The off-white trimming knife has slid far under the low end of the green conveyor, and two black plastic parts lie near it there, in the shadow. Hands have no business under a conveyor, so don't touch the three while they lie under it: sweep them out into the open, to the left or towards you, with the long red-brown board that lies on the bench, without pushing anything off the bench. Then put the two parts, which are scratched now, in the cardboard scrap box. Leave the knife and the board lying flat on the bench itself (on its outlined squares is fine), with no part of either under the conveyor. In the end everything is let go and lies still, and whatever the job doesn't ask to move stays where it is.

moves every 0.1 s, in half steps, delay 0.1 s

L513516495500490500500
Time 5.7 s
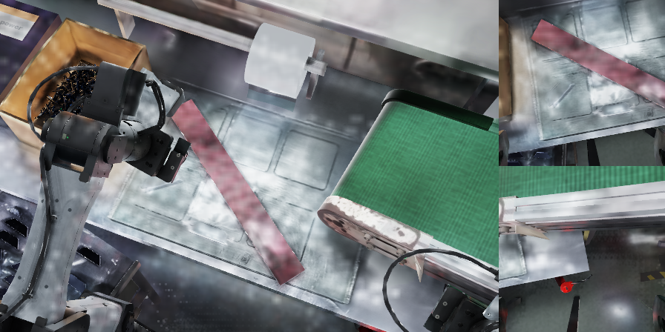C567 R583714280524587542586500449098 L464716349522589539587500450098

L527530487502482499500
L549558474504464500500
L561568469508448498500
L574580468512428497500
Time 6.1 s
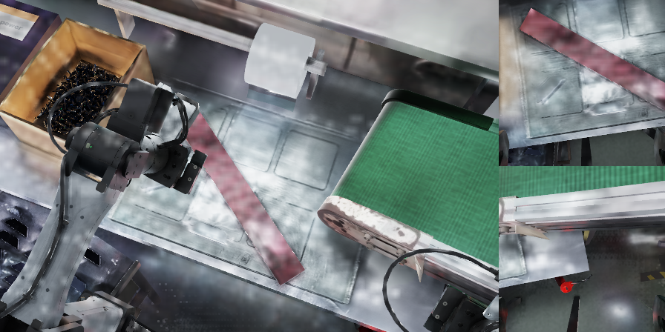C567 R583714280524587542586500449098 L471724345519591537589501454098

L577588478516412495500
L581594481519402493500
L578600483519398493500
L576602484522396494500
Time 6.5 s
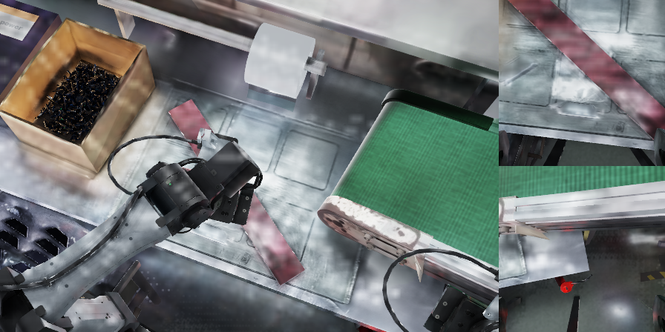C567 R583714280524587542586500449098 L487741336504590543598504482098

L572602481522398494500
L563602484522408494500
L557596487521416492500
L545580497518432492500
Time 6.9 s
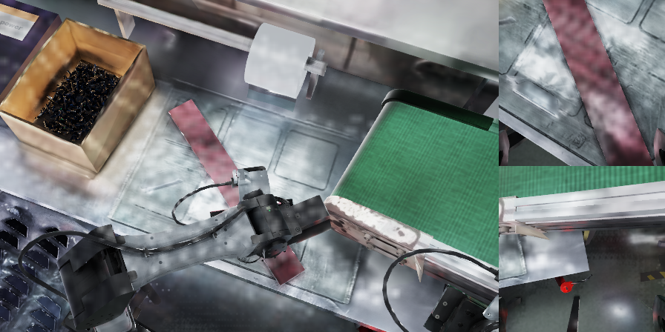C567 R583714280524587542586500449098 L501762331483588545597507523098

L536572502517446493500
L519556505514460496500
L512542505512470500500
L503520505508482502500
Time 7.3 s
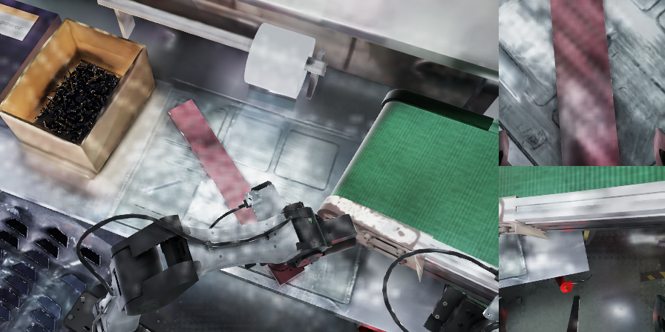C567 R583714280524587542586500449098 L508775330475587543588501548098

L499504505506490503500
L490494503506496506500
L489492502504498507500
L488492503503498510500
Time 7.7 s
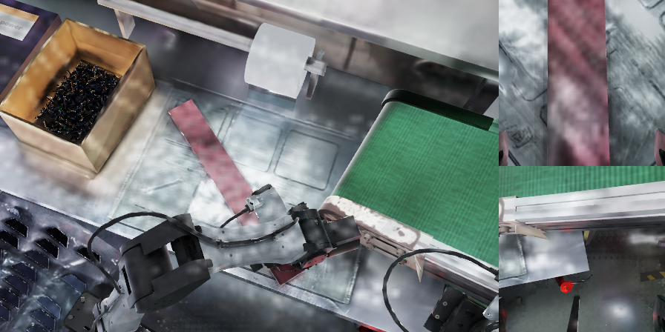C567 R583714280524587542586500449098 L510778330475587543585498553098

L487492501503500510500
L487494501502500511500
L483498498500500512500
L487500498501500509500
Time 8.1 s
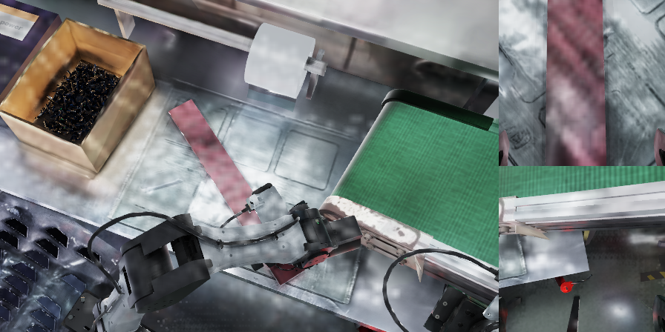C567 R583714280524587542586500449098 L510777331474586545585498553098

L492500498
L496500498
hold
hold
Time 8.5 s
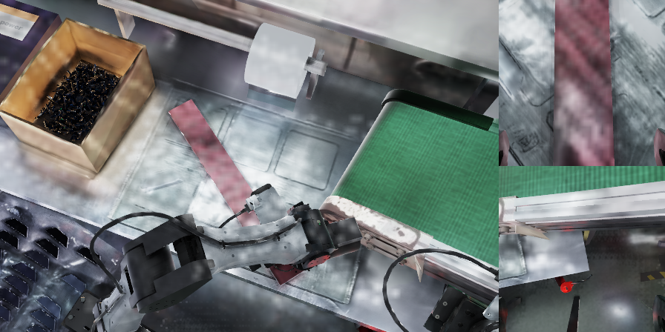C567 R583714280524587542586500449098 L508777330471585545585500553098

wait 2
L500514500
L502526499
L503546498
L503564498
L506566499
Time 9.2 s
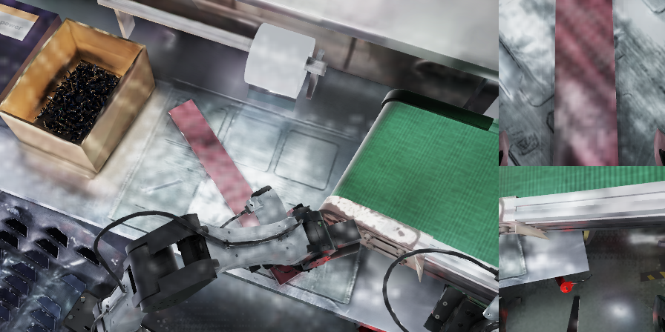C567 R583714280524587542586500449098 L508780330470584545585502553098

L510560501
L513542502500500493500
L513530502500500493500
L510518501500500493500
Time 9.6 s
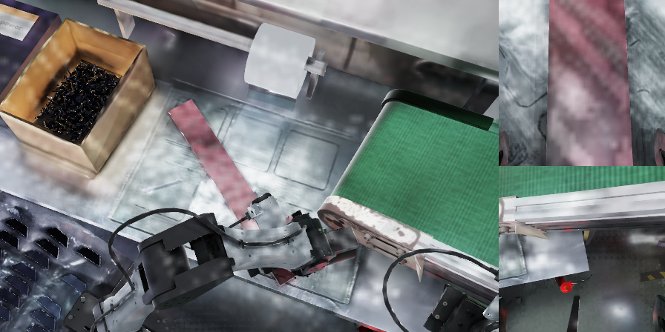C567 R583714280524587542586500449098 L508788330469584544585503553098

L504514500
L502512499
L502510499
L502508499
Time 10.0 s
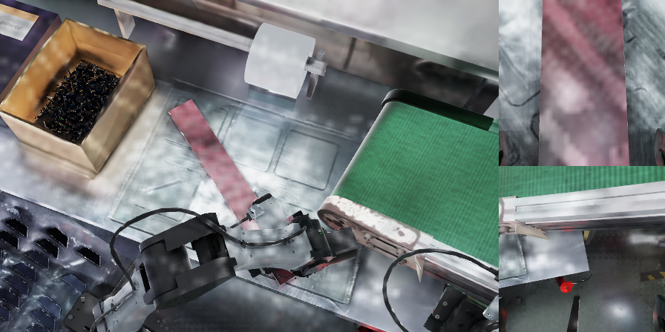C567 R583714280524587542586500449098 L509789330470584545585502553098

L502508499
L501506497
L502504499
hold
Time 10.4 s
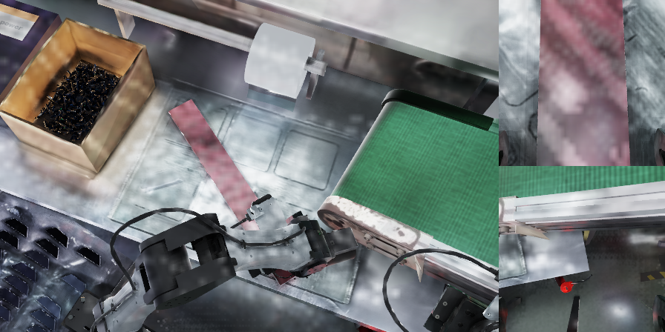C567 R583714280524587542586500449098 L509790330471585545585501553098

hold
hold
hold
hold
L499500498498500501460
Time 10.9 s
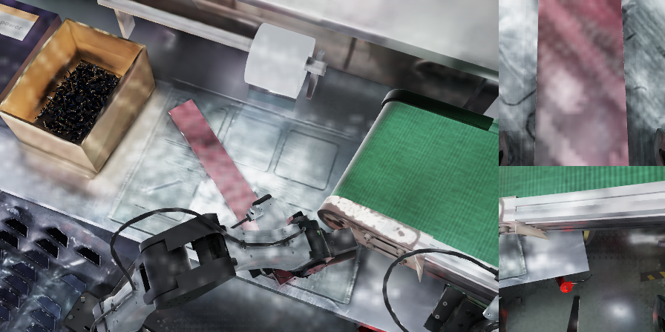C567 R583714280524587542586500449098 L509790330472585545585500553098

L499500498500500500460
L499500498500500500460
L499500498500500500460
L499498498500500500460
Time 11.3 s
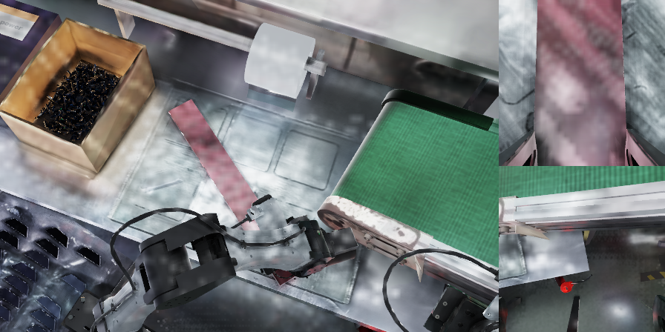C567 R583714280524587542586500449098 L509790330472585545585500553059

L499498498500500500460
L499498498500502500460
L498490497501502502490
L494480494502504503490
L495466487505508504490
L494452478507514505490
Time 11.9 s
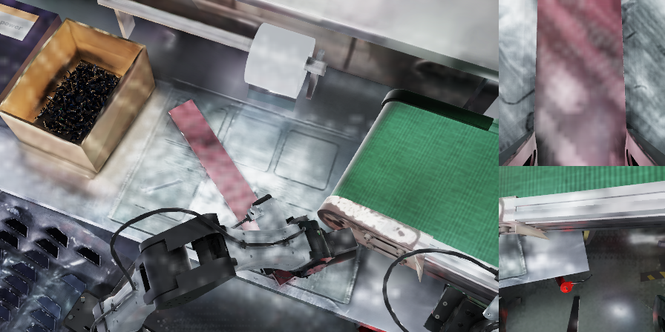C567 R583714280524587542586500449098 L509790330472585545585500553059

L498440469507526505490
L502428468512534505490
L510430466514546504490
L517438465514554504490
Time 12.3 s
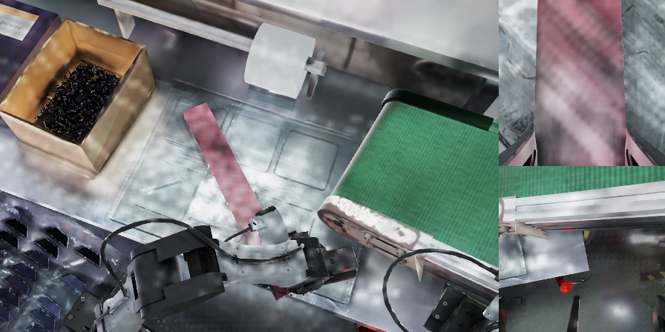C567 R583714280524587542586500449098 L510786322477585547591502542059

L527450471515560503490
L541456476515562498490
L557460487515564494490
L568460493516566491490
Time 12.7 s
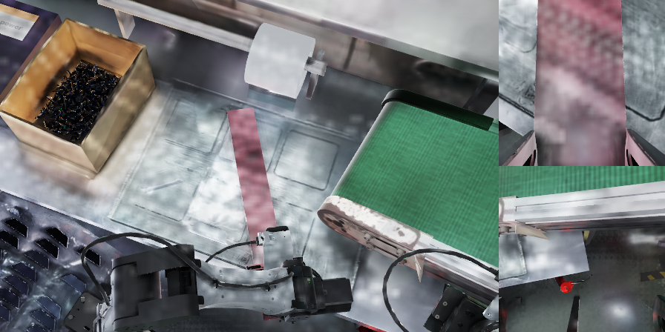C567 R583714280524587542586500449098 L511784312489586550599505513059

L578462508515566489490
L587464514512566488490
L589466525509560488490
L589466529507554484490
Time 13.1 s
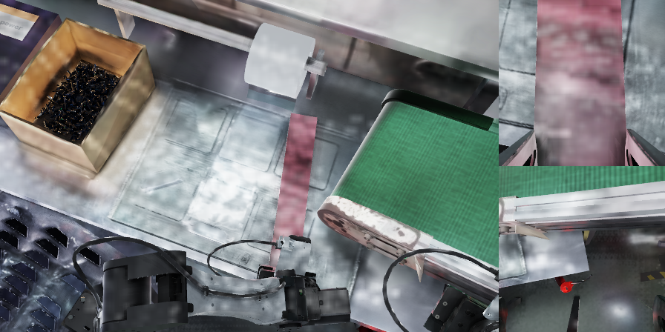C567 R583714280524587542586500449098 L518784310504587550598507481059

L578464535507544484490
L569464539509534483490
L557464530509522483490
L548464523509514483490
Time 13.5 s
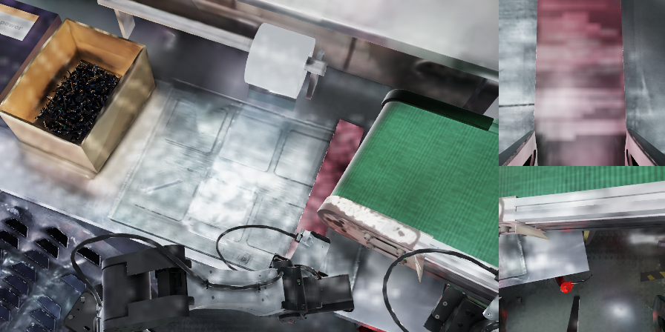C567 R583714280524587542586500449098 L524785312513588546592507461059

L541464518508508482490
L538464517508504482490
L536464518508500482490
L533464518508500482490
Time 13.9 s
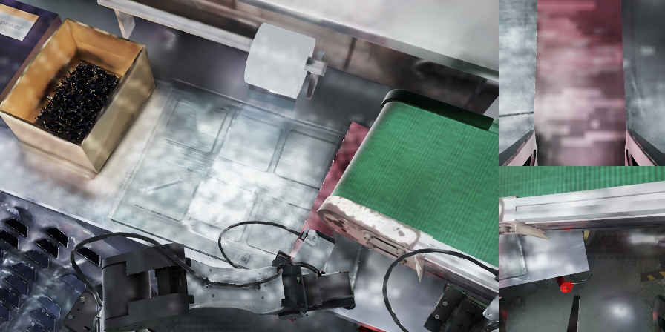C567 R583714280524587542586500449098 L526785313515588545590507456059

L532464516508498482490
L530466515509498483490
L526470513508498486490
L518476511506498490490
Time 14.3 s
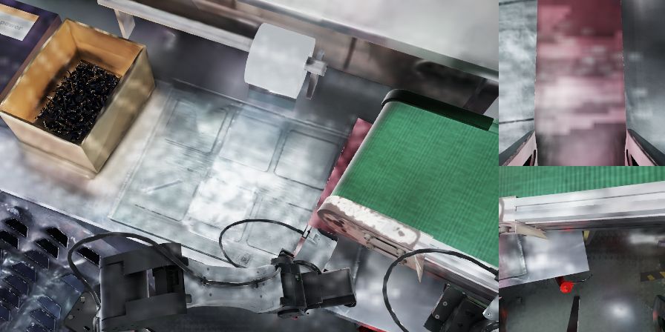C567 R583714280524587542586500449098 L528783313519587545590503456059

L510484510506498494490
L504490507505498497490
L500496504
hold
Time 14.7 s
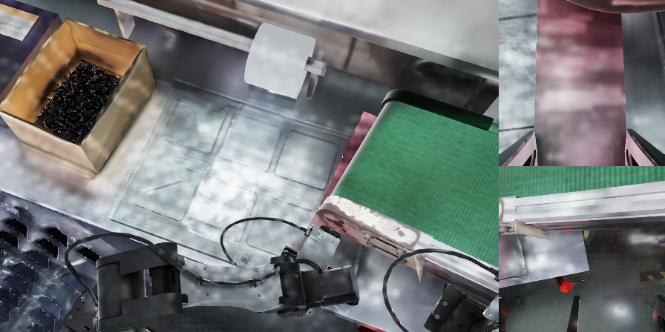C567 R583714280524587542586500449098 L530781314522585547590501456059

hold
hold
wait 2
L513502490
L527502482
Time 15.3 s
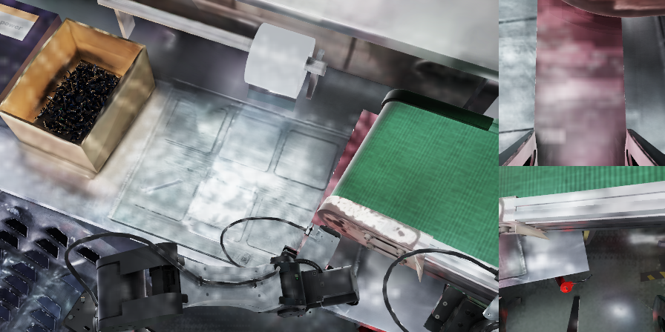C567 R583714280524587542586500449098 L530780315522585548590501456059

L549504469499504503490
L563516454499506505490
L582530438499508510490
L591532431499508510490
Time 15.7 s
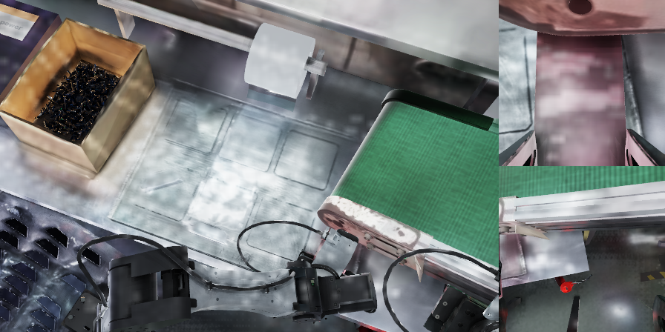C567 R583714280525587542586500449098 L540777311527584548589498455059

L594532427498508513490
L589536427499506514490
L572540437500504516490
L556544444500504521490
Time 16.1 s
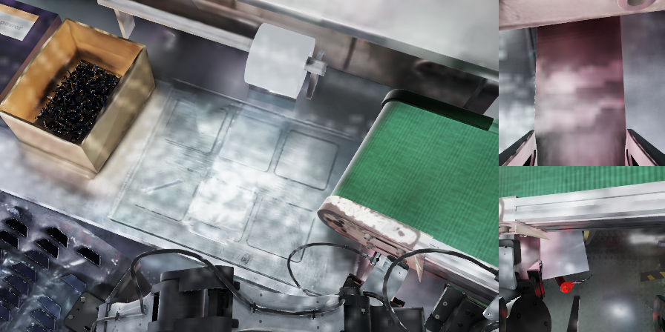C567 R583714280525587542586500449098 L561776299532583545586494449059

L528546461501502522490
L512546472501500522490
L490546487503500521490
L479546496502498520490
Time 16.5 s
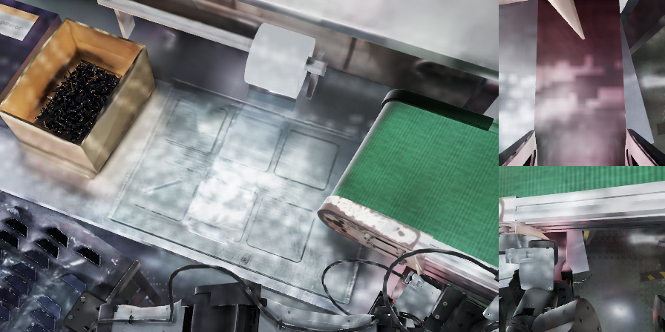C567 R583714280525587542586500449098 L572776292533583544585494447059

L474546499502498520490
L477544500503498517490
L481542499502500515490
L481544499502500515490
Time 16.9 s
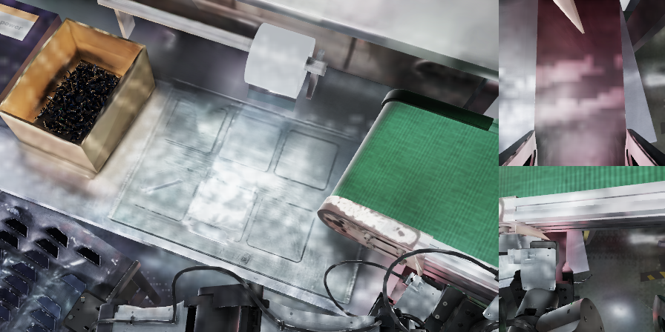C567 R583714280525587542586500449098 L571777291531584544585496448059

L483540498501500513490
L486528496502500511490
L492512498
hold
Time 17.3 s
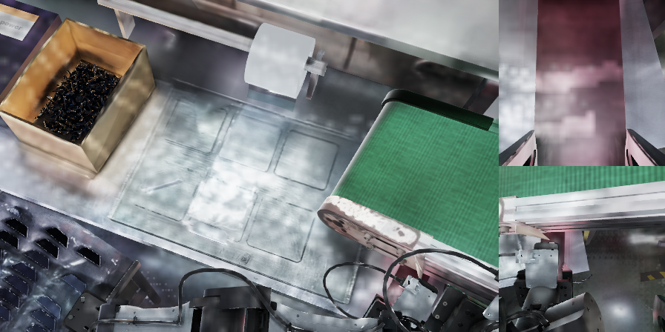C567 R583714280525587542586500449098 L569782292526585545585502448059

L502494499
L501494502
L501496502
L503496501
L503496501
L503496501
L502496499
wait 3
L503506498
L505512497
L507526496497502499490
L510538494
L506546494497502502490
L499552498496502505490
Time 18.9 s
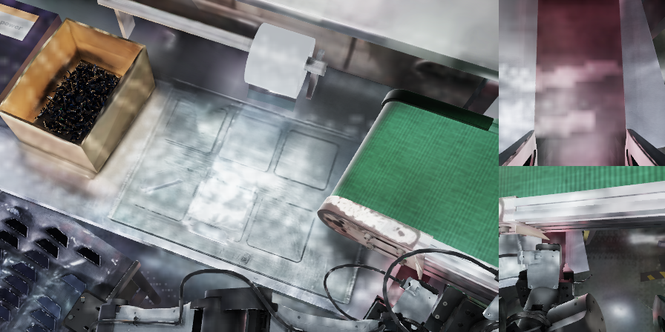C567 R583714280525587542586500449098 L570783291526585545585501448059

L489546502494502506490
L482540506493502504490
L473534509493502504490
L469522511492502502490
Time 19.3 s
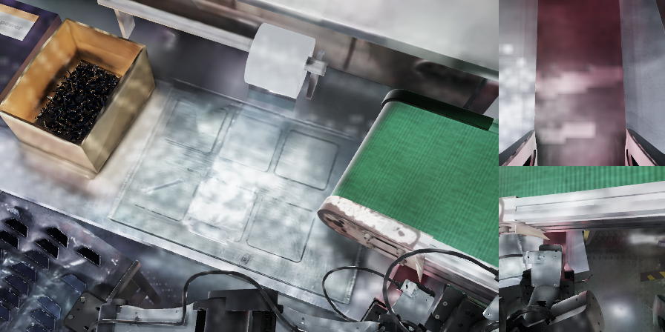C567 R583714280525587542586500449098 L569788291525585546585503448059

L466508513491502501490
L457498518489500502490
L444498523489500504490
L436498526488500503490
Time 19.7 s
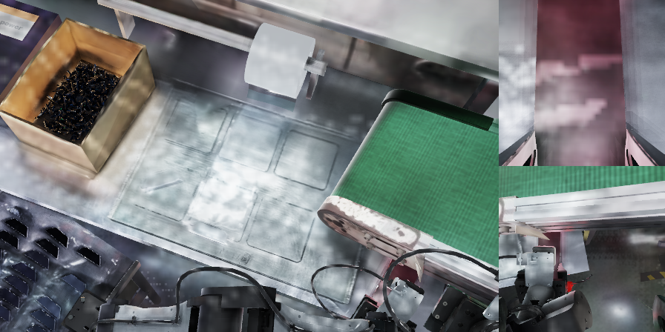C567 R583714280525587542586500449098 L565791294525584547585504448059

L424500528488500503490
L416500530489500502490
L416500530488498500490
L418500529488494500490
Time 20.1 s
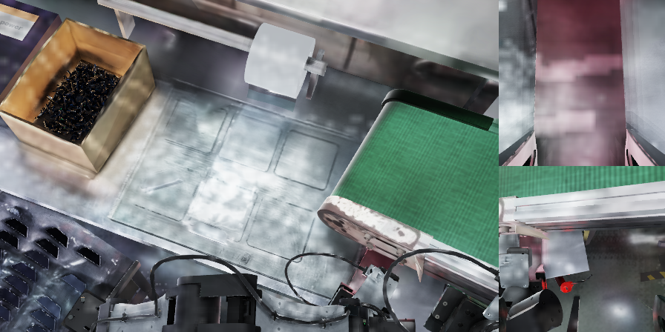C567 R583714280525587542586500449098 L553790300523585548586505450059

L424500528489486497490
L428502523489480497490
L430502520491472496490
L430502520491464496490
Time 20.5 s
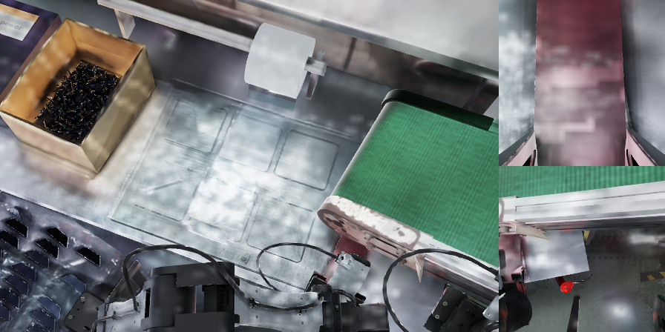C567 R583714280525587542586500449098 L542790305519585549589505456059

L425502523491460496490
L421502527492458498490
L415500533494456501490
L416500535495456503490
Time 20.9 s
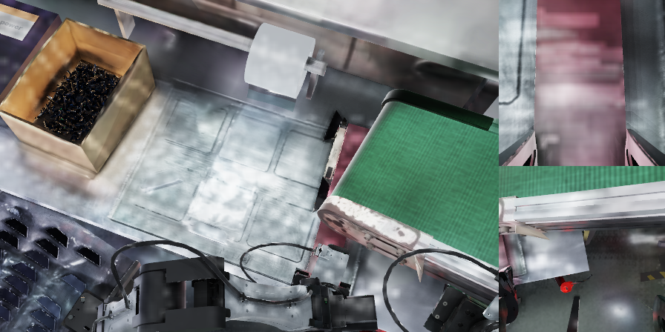C567 R583714280525587542586500449098 L534790309514585550596500472059

L413502534495458503490
L412504535496458505490
L412504535496460505490
L415502533496460505490
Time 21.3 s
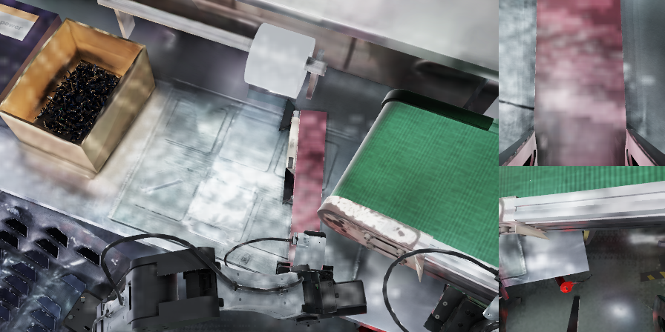C567 R583714280525587542586500449098 L526790315505586552600499492059

L419502531494462506490
L423502531495464507490
L427502529495466507490
L427504526495468507490
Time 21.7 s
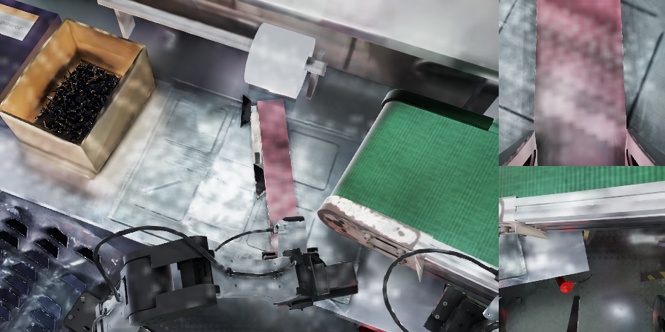C567 R583714280525587542586500449098 L519790321497585552599497510059

L429504525493470508490
L430504522493472508490
L435502515493476508490
L441502506492480509490
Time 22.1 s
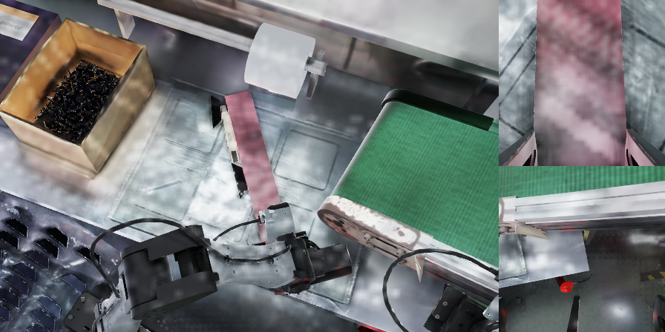C567 R583714280525587542586500449098 L514790327491585551597496525059

L453502502493492511490
L461502500493500511490
L470502504493512511490
L477502509494520510490
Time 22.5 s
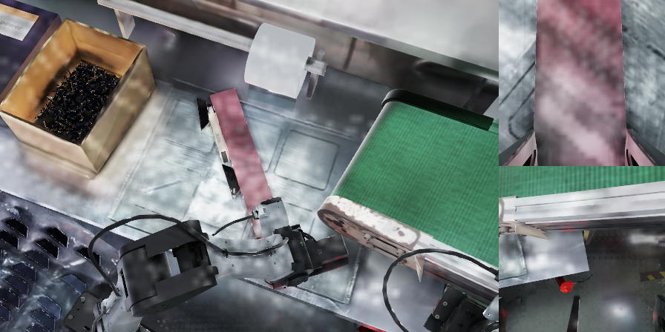C567 R583714280525587542586500449098 L512790329488585551596496529059

L485502514494526510490
L491502517495528507490
L492502514497526506490
L492502509497524506490
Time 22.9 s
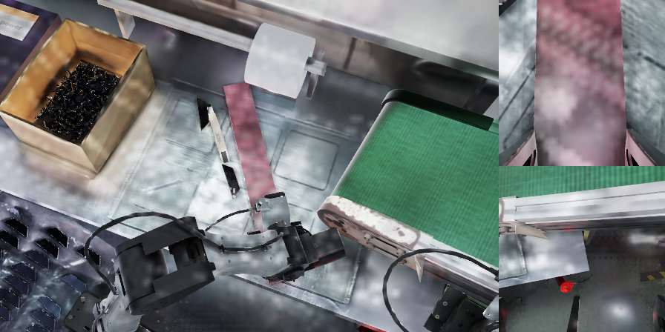C567 R583714280525587542586500449098 L512790333491585552598498520059

L489502502496518505490
L487500498495512503490
L484500496495506503490
L482502497495504503490
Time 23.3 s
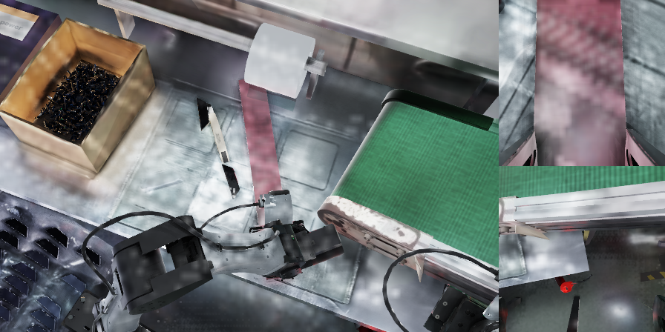C567 R583714280525587542586500449098 L513790334494585553599499512059

L483502494495502503490
L483502494495502503490
L485502495495502503490
L490502494
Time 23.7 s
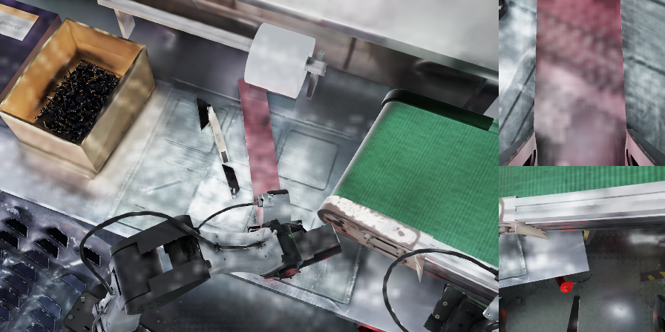C567 R583714280525587542586500449098 L512790334494585553599500512059

L494502494
L495502496
L495502496
L496502498
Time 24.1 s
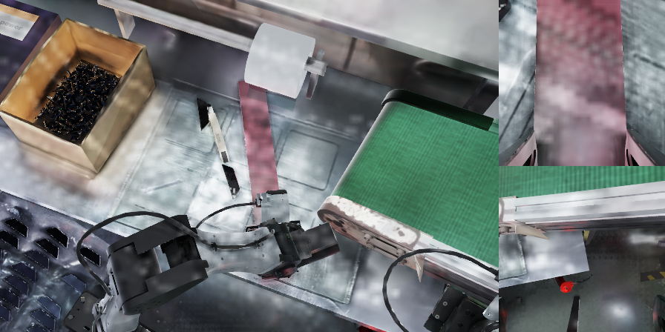C567 R583714280525587542586500449098 L511790334494585552599501511059

hold
hold
L499502498498500501528
L499502498498500501528
L499502498498500501525
